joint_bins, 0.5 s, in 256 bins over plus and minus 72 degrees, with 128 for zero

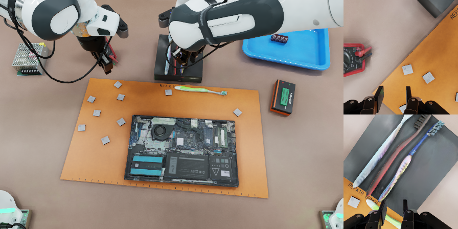R joints 53 39 -11 -91 7 129 6, 498 -45 84, 1 -2 -100, 58 -82 2, 30. L joints -39 14 6 -129 0 143 19, 462 246 100, 0 1 -100, -78 -63 0, 40. Camera -8 8 709, 43 1 -90, 2 -100 0

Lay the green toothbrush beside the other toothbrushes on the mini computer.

121 119 140 105 120 144 73 84 128 128 128 128 128 128 128 116
